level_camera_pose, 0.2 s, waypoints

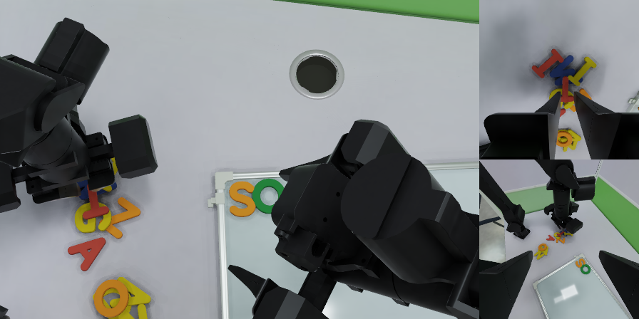R 23 632 166, -68 64 35, 47 1 88, 86. L -176 870 273, 10 99 -3, 97 -9 24, 17. Camera 914, 0 94 33, 100 0 0
R506658292432564535547501588086 L456717318510599497597491524017

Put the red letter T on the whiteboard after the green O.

L456719318510599497597491525018
